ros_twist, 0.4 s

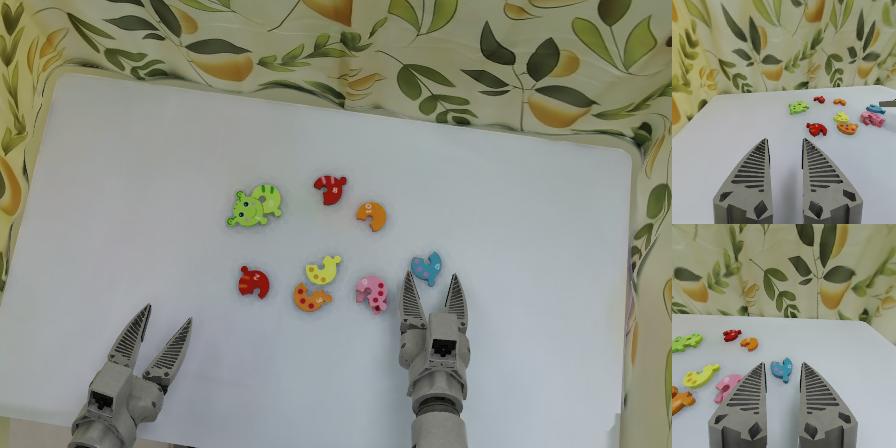R 482 -187 53, 84 3 -54, 4 -100 0, 63. L 373 216 74, 85 -18 -49, -20 -98 0, 59. Camera 227 -64 1247, 27 3 -96, 11 -99 0

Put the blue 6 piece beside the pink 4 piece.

right_twist: {linear: {x: 0.021, y: 0.008, z: 0.000}, angular: {x: 0.01, y: 0.00, z: -0.03}}
right_gripper: {position: 0.064}
left_twist: {linear: {x: 0.000, y: 0.000, z: 0.000}, angular: {x: 0.00, y: 0.00, z: 0.00}}
left_gripper: {position: 0.061}
